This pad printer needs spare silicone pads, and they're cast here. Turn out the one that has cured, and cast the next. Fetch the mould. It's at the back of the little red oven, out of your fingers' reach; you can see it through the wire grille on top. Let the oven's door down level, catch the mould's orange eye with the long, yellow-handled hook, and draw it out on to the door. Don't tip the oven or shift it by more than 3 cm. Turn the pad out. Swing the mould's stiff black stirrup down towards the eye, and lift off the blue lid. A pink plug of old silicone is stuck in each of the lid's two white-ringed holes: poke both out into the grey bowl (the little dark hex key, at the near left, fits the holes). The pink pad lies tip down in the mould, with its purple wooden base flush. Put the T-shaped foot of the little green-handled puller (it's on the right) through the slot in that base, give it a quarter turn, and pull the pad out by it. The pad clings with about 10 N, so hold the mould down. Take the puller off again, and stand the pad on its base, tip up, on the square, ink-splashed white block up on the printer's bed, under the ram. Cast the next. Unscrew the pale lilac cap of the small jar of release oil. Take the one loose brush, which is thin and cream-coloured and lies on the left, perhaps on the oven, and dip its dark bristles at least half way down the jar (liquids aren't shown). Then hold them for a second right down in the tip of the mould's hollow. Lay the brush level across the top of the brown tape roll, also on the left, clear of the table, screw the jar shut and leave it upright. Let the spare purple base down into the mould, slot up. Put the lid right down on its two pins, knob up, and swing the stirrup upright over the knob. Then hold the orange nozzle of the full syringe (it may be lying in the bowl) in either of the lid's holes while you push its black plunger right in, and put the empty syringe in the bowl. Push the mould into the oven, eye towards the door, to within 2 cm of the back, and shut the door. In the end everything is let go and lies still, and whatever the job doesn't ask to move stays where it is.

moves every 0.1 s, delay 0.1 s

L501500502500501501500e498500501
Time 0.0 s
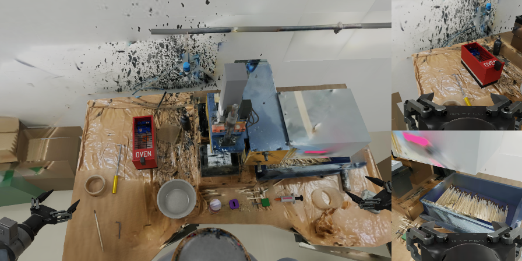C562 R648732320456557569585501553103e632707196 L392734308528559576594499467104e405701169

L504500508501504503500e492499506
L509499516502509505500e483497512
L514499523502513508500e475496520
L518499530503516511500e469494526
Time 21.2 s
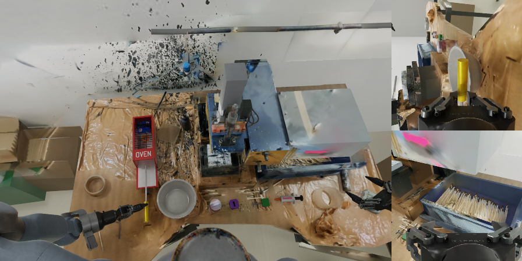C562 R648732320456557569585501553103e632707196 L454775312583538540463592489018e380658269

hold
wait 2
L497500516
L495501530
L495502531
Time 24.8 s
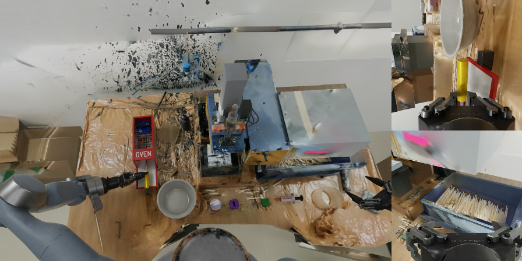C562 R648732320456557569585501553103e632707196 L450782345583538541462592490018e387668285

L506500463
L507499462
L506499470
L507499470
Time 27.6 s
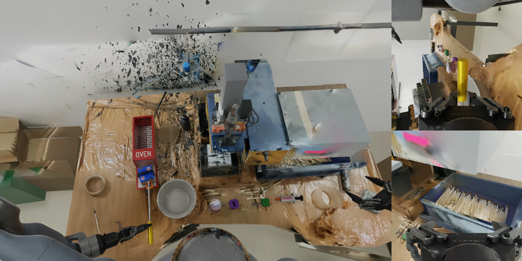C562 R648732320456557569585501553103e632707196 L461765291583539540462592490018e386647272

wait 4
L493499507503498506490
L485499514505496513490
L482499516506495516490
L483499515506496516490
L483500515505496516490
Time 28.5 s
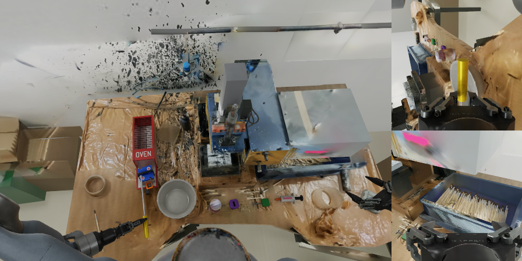C562 R648732320456557569585501553103e632707196 L454765297571551550444583495018e390640272

L482501517505496516490e511478492
L481502519504498516490e510478490
L480502522503498517490
L480505524502500517490
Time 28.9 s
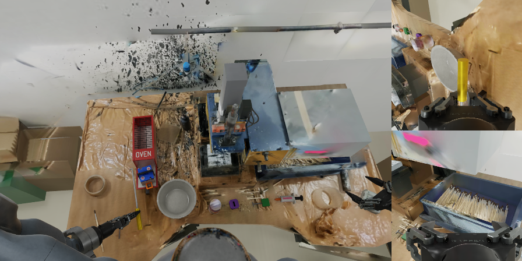C562 R648732320456557569585501553103e632707196 L445766306553563556425566496018e395631271

L481507525500501516490e512485499
L487505518500501510490e503491491
L488504520500501508490
L481510525499502511490
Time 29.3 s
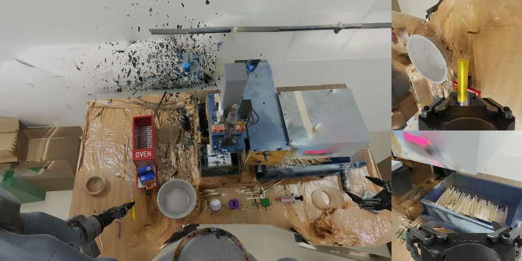C562 R648732320456557569585501553103e632707196 L439769314542571556415553496018e400626272

L481510526499503512490
L481512525497502511490e505499506
L481514526496502511490e503501507
L480512529498502511490
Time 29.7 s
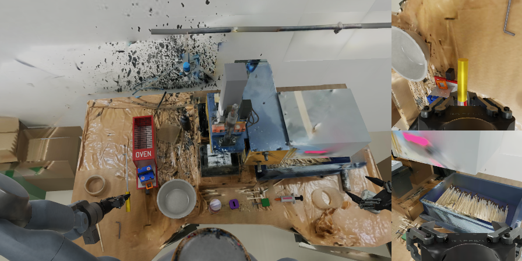C562 R648732320456557569585501553103e632707196 L432774325531580552408538497018e404625276

L479515526496502511490
L478518525495502511490
L479516524495502511490
L478517521494502511490
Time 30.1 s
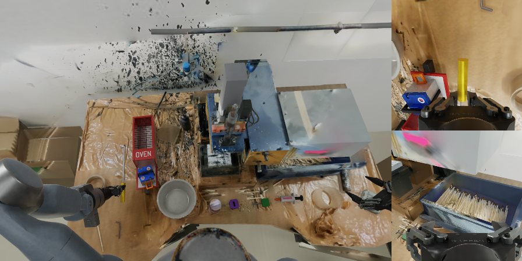C562 R648732320456557569585501553103e632707196 L424781334519587546403523497018e409627284

L479517520494501511490
L481515518495501509490
L490509511497501505490
L490508509498500505490
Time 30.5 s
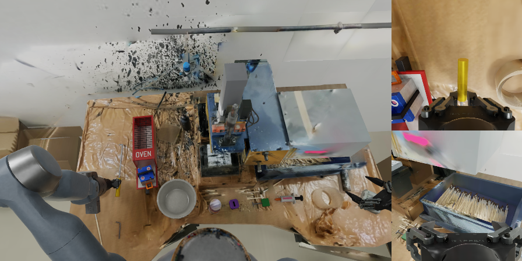C562 R648732320456557569585501553103e632707196 L418786341509591539401511497018e415629291

L491509508497500505490
L491508508497501505490
L492506507498501505490
L494505506498500504490
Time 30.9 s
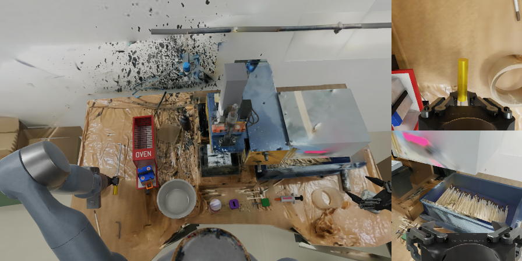C562 R648732320456557569585501553103e632707196 L415790343503593536400504497018e417631295

L495505505
L495504505499501502490
L496504504498501502490
L497503504499500502490
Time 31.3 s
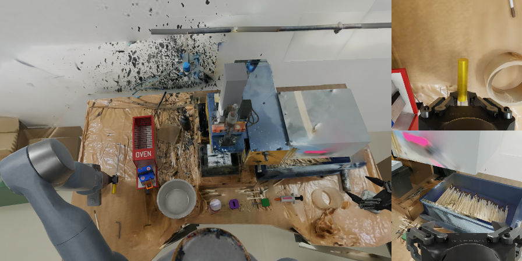C562 R648732320456557569585501553103e632707196 L413791344501594533400502497018e419633297

L496503505499500503490
L497503503
L499501503
hold
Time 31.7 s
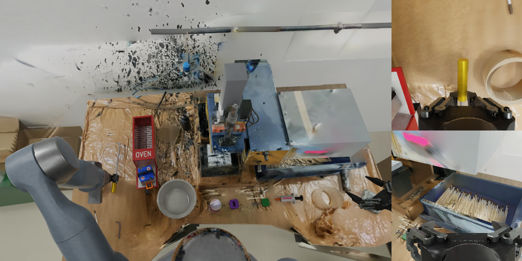C562 R648732320456557569585501553103e632707196 L412792345498595533400499497018e420633299

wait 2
L499503501
L500504501
L500505501
L500504501
